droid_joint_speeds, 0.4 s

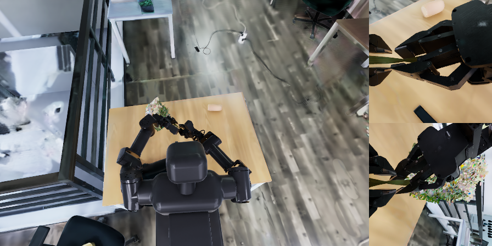R joints -14 -18 39 -88 -18 22 12, 522 24 161, 62 66 -41, 73 -69 0, 22. L joints -37 20 -41 -65 -46 -23 -58, 552 52 155, 27 -46 -84, -62 59 -52, 22. Camera -156 6 1469, 48 -2 -88, -6 -100 -1

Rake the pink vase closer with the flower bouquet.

[0.00, 0.00, 0.00, -0.01, -0.01, 0.01, 0.00, 1.00, -0.01, -0.01, 0.00, 0.02, 0.01, -0.01, -0.01, 0.44]
